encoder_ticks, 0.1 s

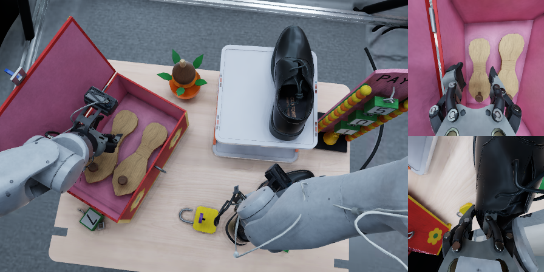R joints 26 -84 -64 -117 139 6 -27, 264 -97 76, 10 8 -99, -67 -73 -12, 10. L joints 34 -24 -8 -111 22 27 -36, 418 269 116, 50 -10 -86, -36 -93 -10, 53. Camera 230 0 943, 24 3 -97, 12 -99 0
2349,1090,1322,711,3627,2113,1740,10,2429,1774,1961,784,2298,2355,1639,53

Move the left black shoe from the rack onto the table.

2333,1094,1322,721,3620,2112,1737,0,2429,1774,1961,784,2298,2355,1639,54
